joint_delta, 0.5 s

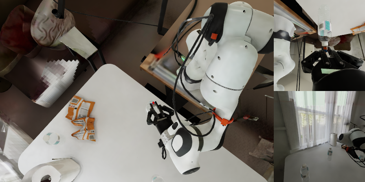R joints -25 -1 43 -140 -35 86 155, 306 -68 216, -46 -75 -48, 85 -52 -1, 22. Camera 508 -18 1145, -22 -16 -96, -59 80 0

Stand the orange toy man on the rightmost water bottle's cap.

R500500500497499502503514
